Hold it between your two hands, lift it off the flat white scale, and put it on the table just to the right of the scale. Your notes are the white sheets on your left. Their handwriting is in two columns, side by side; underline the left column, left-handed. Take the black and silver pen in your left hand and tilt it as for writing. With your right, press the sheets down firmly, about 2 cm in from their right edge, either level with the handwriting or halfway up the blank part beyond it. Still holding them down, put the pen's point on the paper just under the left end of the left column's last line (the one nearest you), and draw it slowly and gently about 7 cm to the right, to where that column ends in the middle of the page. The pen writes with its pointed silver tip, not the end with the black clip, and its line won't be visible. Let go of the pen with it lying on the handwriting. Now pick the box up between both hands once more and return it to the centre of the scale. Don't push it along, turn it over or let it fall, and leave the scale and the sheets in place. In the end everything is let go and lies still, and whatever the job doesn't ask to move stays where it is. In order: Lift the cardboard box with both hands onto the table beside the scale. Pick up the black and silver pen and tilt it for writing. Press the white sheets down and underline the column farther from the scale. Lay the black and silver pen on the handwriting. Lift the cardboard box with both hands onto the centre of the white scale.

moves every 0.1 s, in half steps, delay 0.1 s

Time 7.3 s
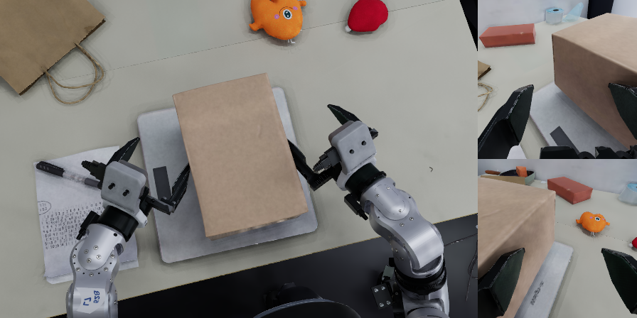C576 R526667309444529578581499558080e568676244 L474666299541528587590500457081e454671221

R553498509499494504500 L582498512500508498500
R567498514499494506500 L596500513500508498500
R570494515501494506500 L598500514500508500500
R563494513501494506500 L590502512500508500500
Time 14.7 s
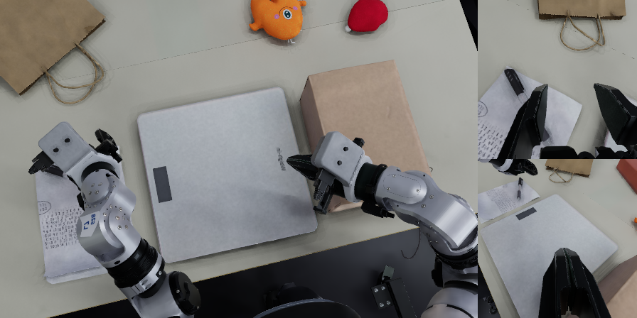C576 R518665294421549537543501590000e579662256 L435684307456565562573486567049e474667246

R517508516497510497500e518486494 L453522474477468501500
R515506514499508498500e522482495 L461516476481474502500
R506502508 L474520471481474502500
L483518469481474502500
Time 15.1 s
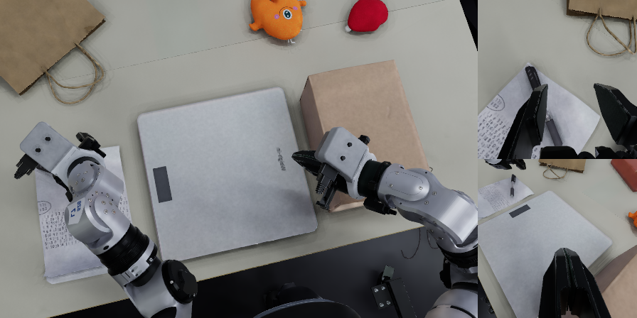C576 R520666296423551539546501589000e580661255 L430687304449571549561489579049e474664249

R503500503 L487514470481474502500
L493510480485484502500
Re515484498 L494508482486488505500
Re515482498 L496508483486488505500e500500500
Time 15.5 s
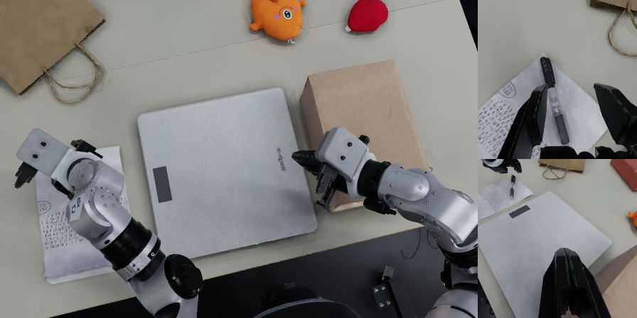C576 R520666296424551540547501588000e581661255 L428689301445574539551492586049e476663251

L497508481487486503500
R496498499 L499506485489488502500
L498506485487488503500
L501504488489492503500
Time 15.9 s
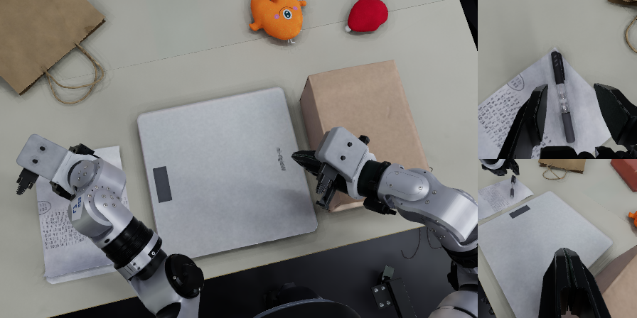C576 R520666296424551540547501588000e582659254 L428690299443576531543495590049e476663251

L498500489488496505500
L499498494490498506500
L497496495492500506500
L497496497492502506500
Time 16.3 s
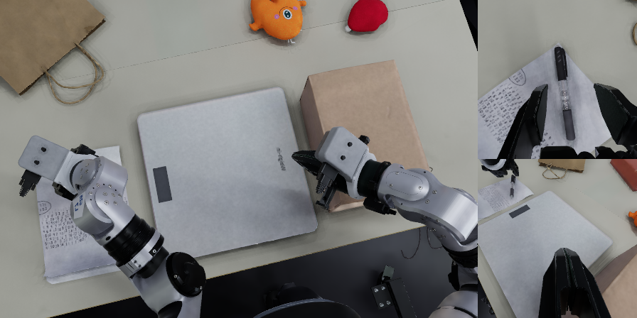C576 R520666296424551540547501588000e582659254 L428691298442577528540496592049e477662251

L499496496492502506500
L499496496492502506500
L499494498495502505500
hold
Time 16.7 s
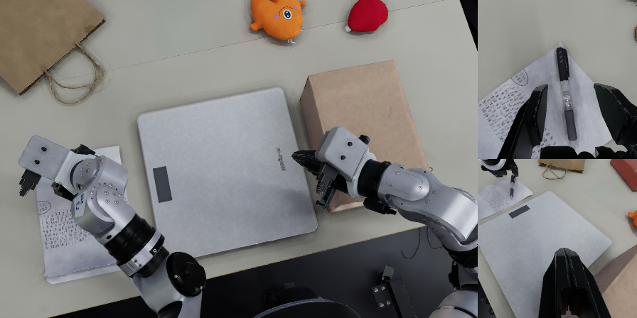C576 R520666296424551540547501588000e582659254 L428691297441577526540499592049e477662251

hold
hold
hold
hold
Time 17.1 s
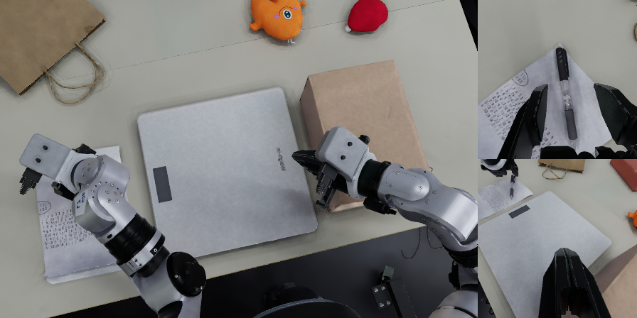C576 R520666296424551540547501588000e582659254 L428691297441576526541500591049e477662252

L499508498499496498478
L499514498497494495478
L499526496498490491487
L499532494497486489500
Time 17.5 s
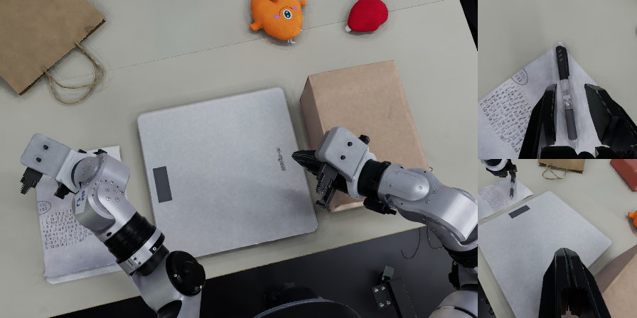C576 R520666296424551540547501588000e582659254 L428693297442578524539501592028e476661252

L501532496497486489500
L499522496498490491500
L499520496499492496500
L499518496499494496500
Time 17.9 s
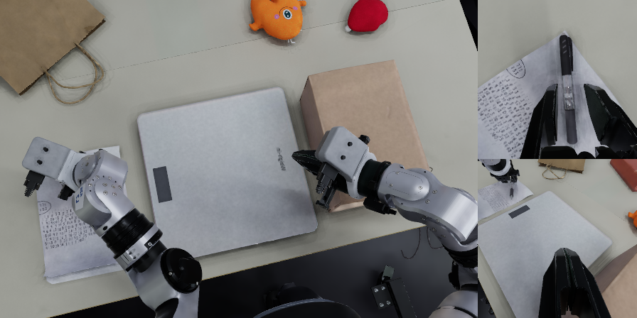C576 R520666296424551540547501588000e582659254 L428697297445581519533501594028e476660252

L500520498499494496500
L499520498499494496500
L499514498
L499512498
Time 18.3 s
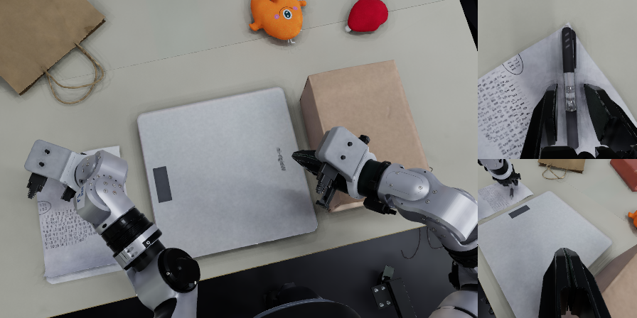C576 R520666296424551540547501588000e582659254 L428699297446582517531501595028e475660252

L500506500
L500508498
L500506498
L499504498
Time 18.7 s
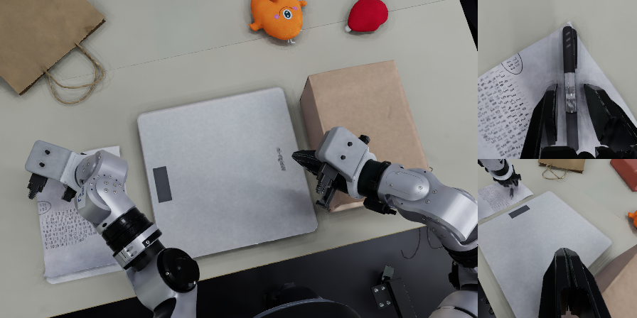C576 R520666296424551540547501588000e582659254 L428700297445582517530501595028e475660252

L500506498
L499504498
L499504498
L500504498
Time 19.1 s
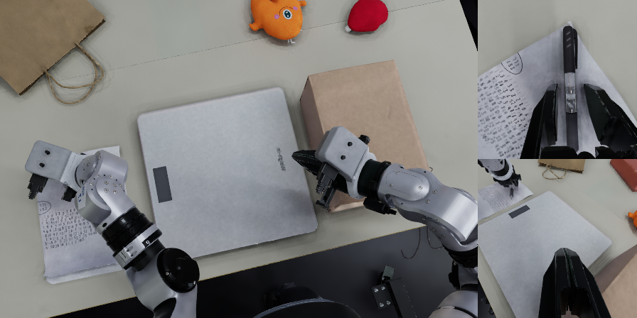C576 R520666296424551540547501588000e582659254 L428700296446582517530501595028e475660252

hold
hold
hold
L500500500500500500472
L500500500500500500472
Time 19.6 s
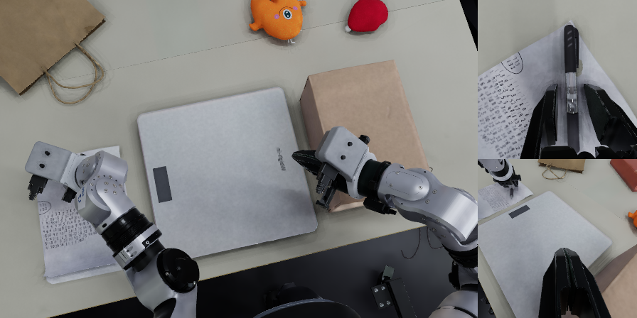C576 R520666296424551540547501588000e582659254 L428700296446582516530501596015e475660252

L500500500500500500485
L500500500500500500492
L500500500500500500492
L500500500500500500492
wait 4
R488504497 L500494500
R477506494500498500500 L500488500
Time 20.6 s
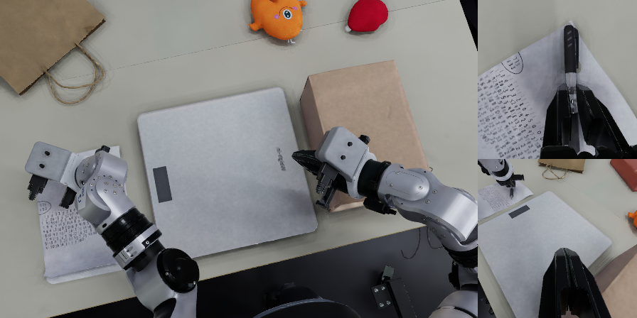C576 R520666296424551540547501588000e582659255 L428700296446582516530501596009e475660252

R450516486500494500500 L500476500502504500492
R433522479502490499500 L501466502504508501492
R441520479503490497500e471510518 L503468505506508501492
R441522479503490495500e471508518 L504470507508512502492
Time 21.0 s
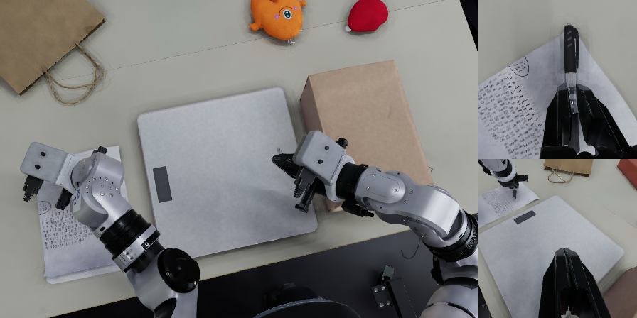C576 R510668295422550538544500590000e576662258 L427697295446582518532500595009e475661252

R433522478503490497500 L504470507512514503492
R418524474502488500500 L502470507514518503492
R448520483502492499500 L504478507510514502492
R448520485503494497500 L503480505512518503492
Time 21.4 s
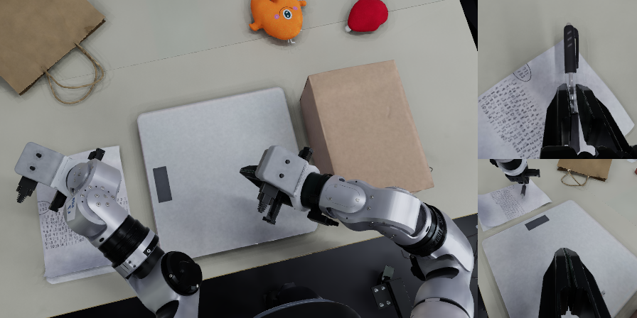C576 R499671291420550534538498592000e568664262 L427693296446580526539496592009e476663251

R438520485505492497500 L501480502514520503492
R420522481504490499500 L500478500517524506492
R449520488503494497500 L501478504513518505492
R446518487504494499500 L500482502513518505492
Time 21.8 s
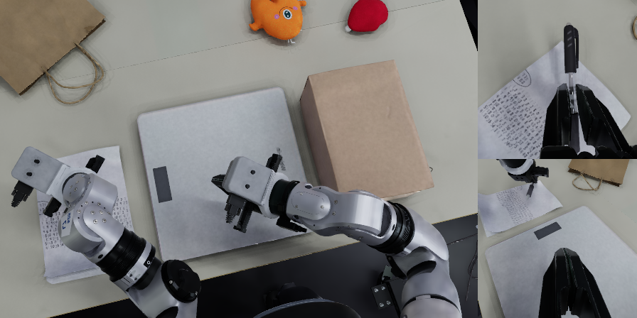C576 R488675288419550531534496594000e561666263 L427691295448577537548491587009e474666248

R438518485504492499500 L498484500516520504492
R419520478506490499500 L496484493517524506492
R446514485504492499500 L500484500514518503492
R446518485504492499500 L500484500514520503492
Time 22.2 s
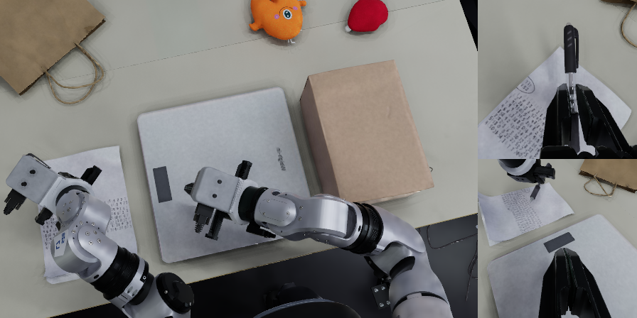C576 R478678286419550529530494595000e553666264 L426689293450572548558486580009e471669243

R438520485504490499500 L499488498516522504492
R418524480506488499500 L494486490517524506492
R446516487504492499500 L500486498514518503492
R448524485504490499500 L500486498514518503492
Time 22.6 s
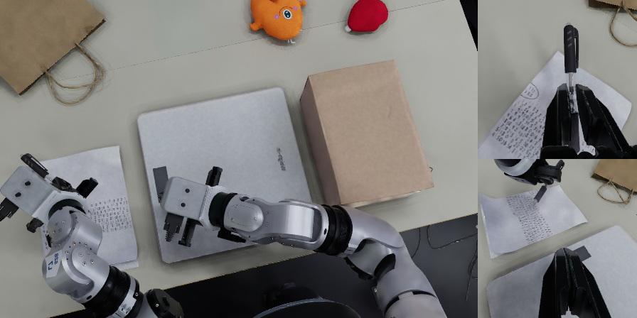C576 R467682284418551526525492596000e546666264 L425688292455567559567482572009e467672237

R442530484504488499500 L498490493516520504492
R427538480506486499500 L493488488517524504492e459512439
R428544482506484499500 L494480490523528506492e456508429
R432550485506484499500 L496478493526532504492
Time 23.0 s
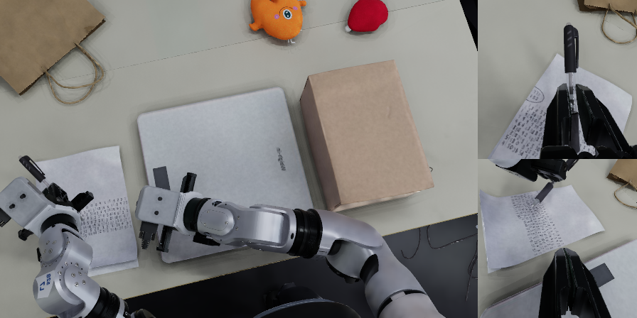C576 R457689282417552522519490598000e539665263 L423688289461561569576480561009e462674229

R451536488506486499500 L501482496522524503492
R464526489504490501500 L495478495524526504492
R471518491504492501500 L491480487526528504492
R474506488503492503500 L482476479527532509492
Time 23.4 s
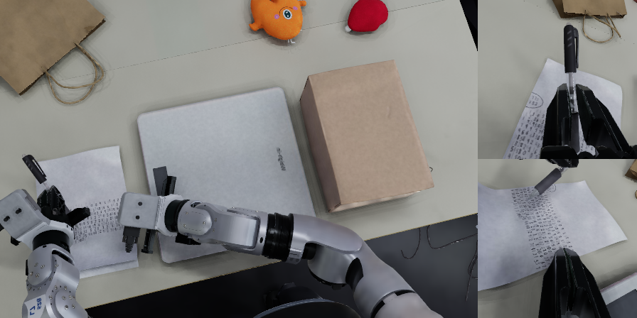C576 R452695281417552519515489598000e533664262 L424686288472553580586476546009e457674219

R484498490504494501500 L486476482529534507492
R490492491 L482474481529534507492
R488490489 L477476478529532507492
R489492487 L474482473529530509492
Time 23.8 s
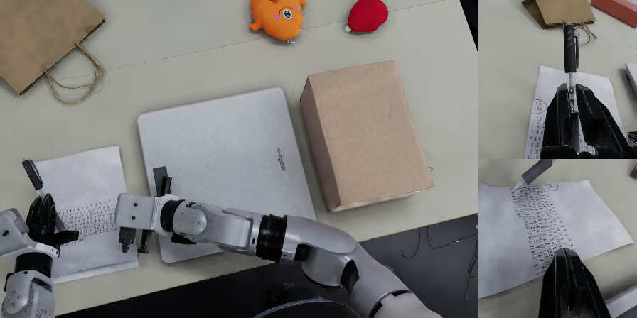C576 R450697282417552518514488598000e531664261 L423684286491540591594473521009e453671209

R489492487 L474490473528528511492
R494492492 L477492478520518509492
R495494495 L478496480515512508492
R497496495 L481498483511510505492
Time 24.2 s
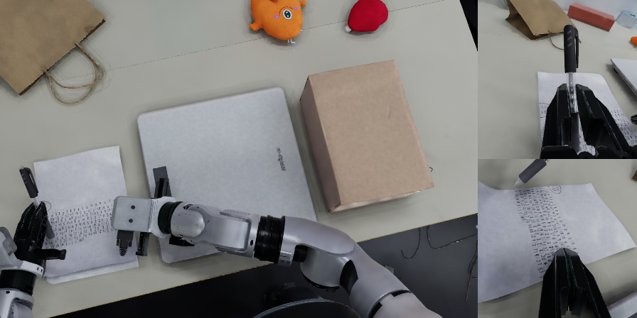C576 R449696280416552517512487598000e530664261 L422684283506527596597475502009e451669206

R499498496 L480502483511510505492
R499498498 L479500485511508505492
L479500485509506506492
L481500485509504506492
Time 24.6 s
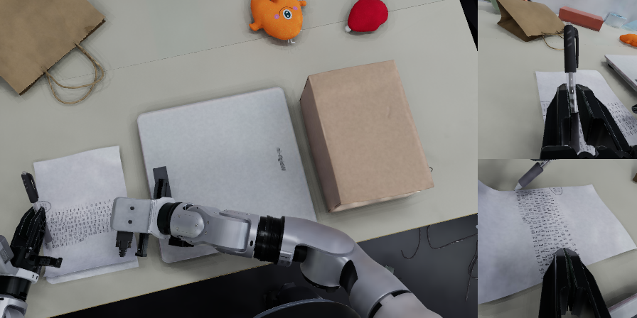C576 R449696280416552517512487598000e530664261 L421686281513522597597476492009e450669208

L482498487507500504492
L484494490505498503492
L485492492
L485490492
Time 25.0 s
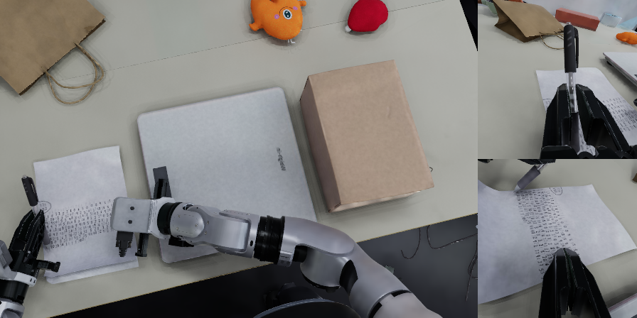C576 R449696280416552517512487598000e530664261 L421687280516520597597478489009e450668209

L485488494
L485488494
L487490495
L491494496
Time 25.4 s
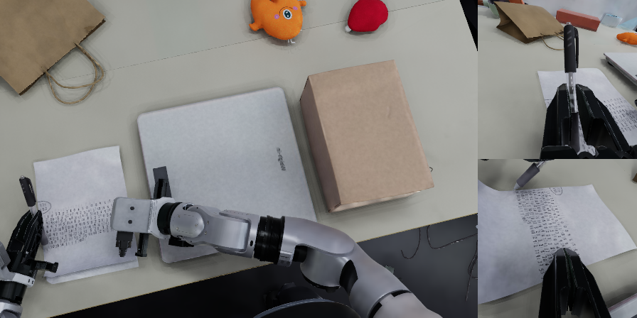C576 R449696280416552517512487598000e530664261 L419686280515519597597479489009e450668209

L495498497
hold
hold
hold
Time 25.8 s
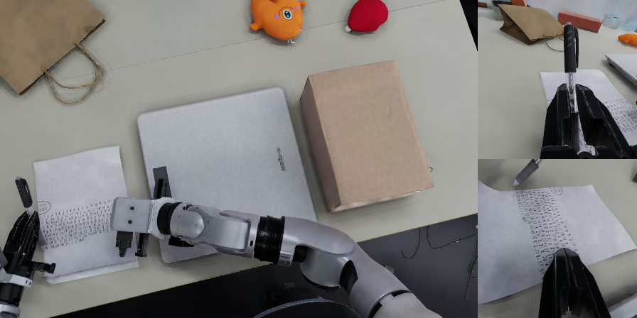C576 R449696280416552517512487598000e530663261 L419686280514519597597479490009e449668209

hold
R500504498498498493504 L500500498500500500504
R499508498498496485500 L502502499
R500518498497494470500 L502504499
R504528499493494459500 L504504501
R508536500493496463500 L504504501
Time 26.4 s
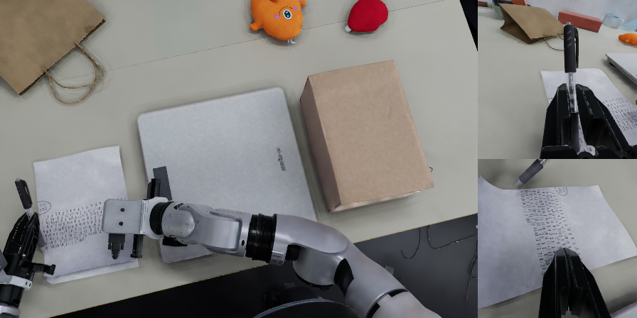C576 R447695279420559514506485599000e527660261 L419686279514519597597479490009e450668209

R512542503493498471500 L504504501
R519540507496502484500 L504506501
R518530509500502492500 L504506501
R513520505 L502504500
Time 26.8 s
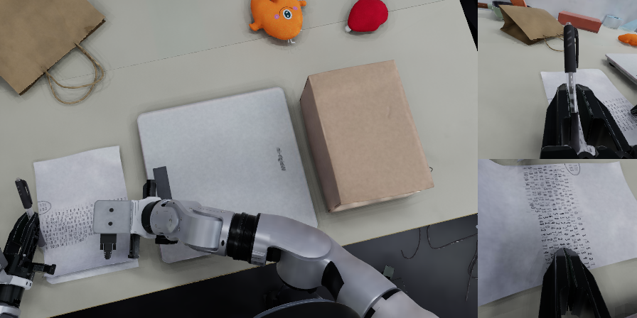C576 R448700278429570510502489599000e521656260 L419686279514519597597479490009e450668209

R512516503
R514520503
R516522502
R518524502499502496500
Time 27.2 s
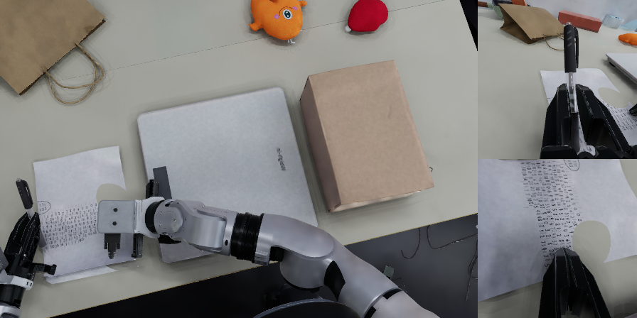C576 R449701279428568510502488599000e523657261 L419687279514519597597479490009e450668209

R522526501498504493500
R520526503498504491500
R520526503498502491500
R520526503497502489500
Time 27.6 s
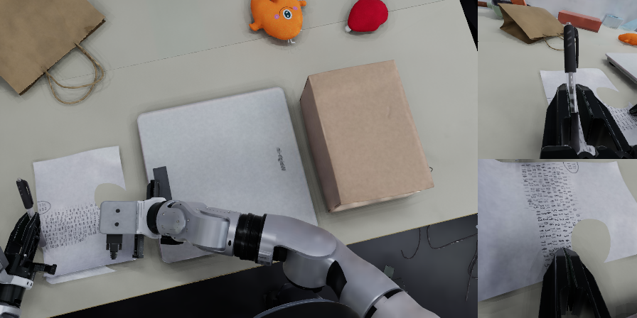C576 R449701279426566511502487599000e524658261 L419687279514519597597479490009e450668209

R520524503497504489500
R520526503497504489500
R520526503497504489500
R518524502496504491500
R518524502496504491500
R518524502496504491500
R518524502496504491500
R518524502496504491500
R518524502496504491500
R518524502496504491500
R518524502496504491500
R518524502496504491500
R518524502496504491500
R518524502496502491500 L500502500
R518524502496502491500 L500506500
R518524500496504491500 L500508500
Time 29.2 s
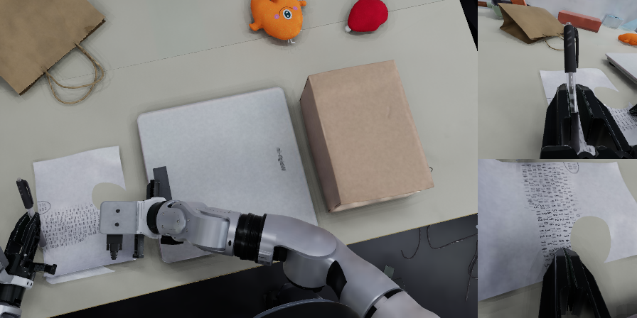C576 R449701279426566510502487599000e524658261 L419687279514519597597479490009e450668209

R518522502496504491500 L500508500
R518524502496504491500 L500508500
R518524502496504491500 L500506500
R518524502496504491500 L504504501
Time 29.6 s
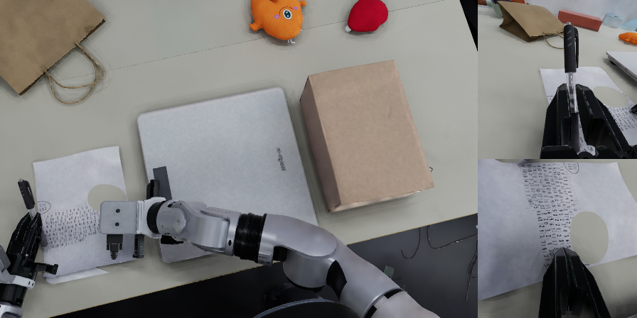C576 R449701279426566510502487599000e524658261 L419688280514519597597479490009e450669209

R518524502496504491500 L510504502
R518524502496504491500 L514504503
R518524502496504491500 L516506502
R518524502496504491500 L516506502
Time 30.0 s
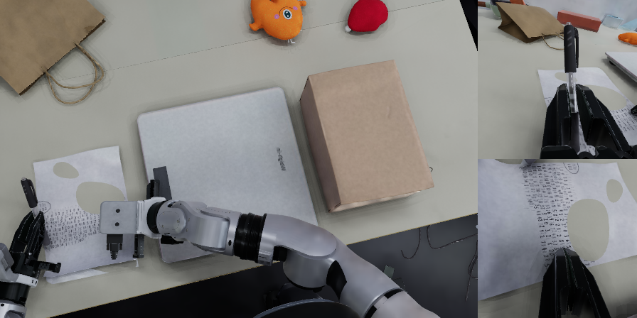C576 R449701279426566510502487599000e524658261 L420688280514518597597479490009e451669209

R518524502496504491500 L516506502
R518524502496504491500 L516506502
R518524502496504491500 L518506500
R518524502496504491500 L518506500
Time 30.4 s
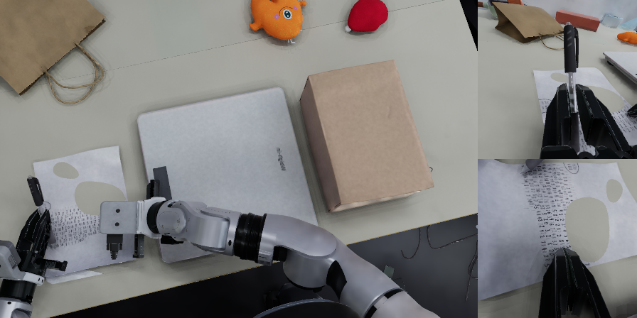C576 R449701279426566510502487599000e524658261 L423688281514518597597480490009e452670208

R518524502496504491500 L518506500
R518524502496504491500 L518506502
R518524502496504491500 L518506502
R518524502496504491500 L518506500
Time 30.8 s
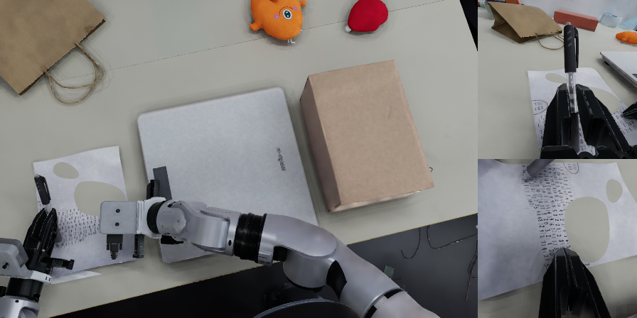C576 R449701279426566510502487599000e524658261 L425688281514518597597480490009e453671207

R518524502496504491500 L518506500
R518524502496504491500 L518506500
R518524502496504491500 L518506502
R518524502496504491500 L518508500
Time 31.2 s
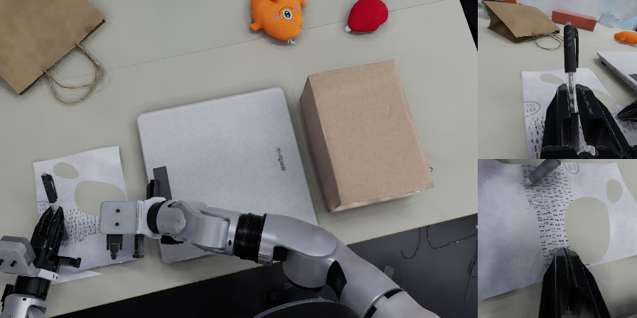C576 R449701279426566510502487599000e524658261 L428688282514518597597480490009e455672206

R518524502496504491500 L518508500
R518524502496504491500 L518508500
R518524502496504491500 L518508500
R518524502496504491500 L520508501
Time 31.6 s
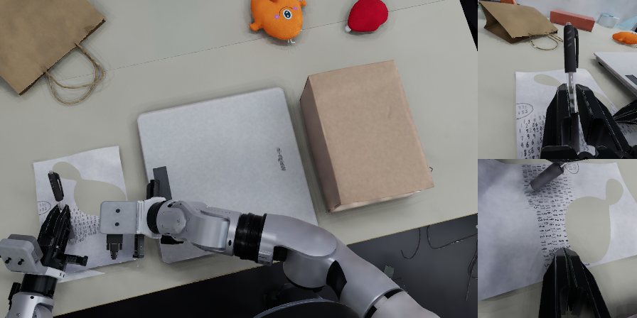C576 R449701279426566510502487599000e524658261 L431688283514518597597480490009e456673205

R518524502496504491500 L520508501
R518524502496504491500 L518508500
R518522502496504491500 L518510500
R518524502496504491500 L518510500
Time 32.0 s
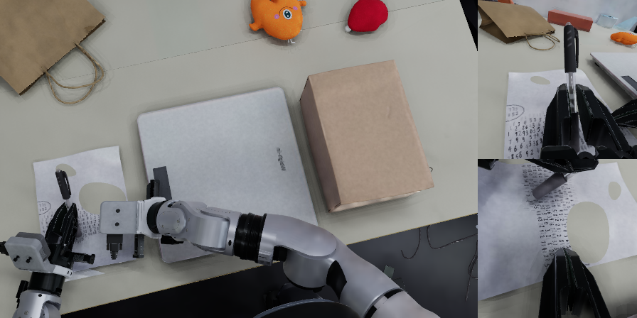C576 R449701279426566510502487599000e524658261 L433688283514517597597480490009e457674204

R518524502496504491500 L518508500
R518524502496504491500 L516508500
R518524502496504491500 L513508499
R518524502496504491500 L509508498
